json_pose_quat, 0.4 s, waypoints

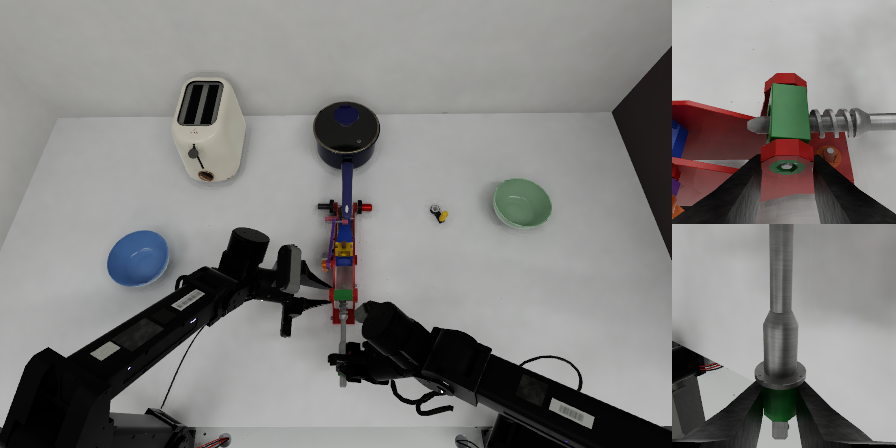R 123 -9 94, -3 62 -79, -3 -79 -61, 18. L 256 25 92, -2 -88 -47, -100 3 0, 26. Camera 56 -1 805, 44 1 -90, 0 -100 -1
{"right": {"position": [0.123, -0.009, 0.094], "rotation": [0.325, -0.945, 0.008, 0.016], "gripper": 0.018}, "left": {"position": [0.256, 0.025, 0.092], "rotation": [0.368, 0.599, -0.615, 0.358], "gripper": 0.026}}

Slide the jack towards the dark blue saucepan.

{"right": {"position": [0.129, -0.008, 0.095], "rotation": [0.335, -0.942, 0.011, 0.003], "gripper": 0.000}, "left": {"position": [0.254, 0.025, 0.091], "rotation": [0.368, 0.598, -0.617, 0.356], "gripper": 0.000}}
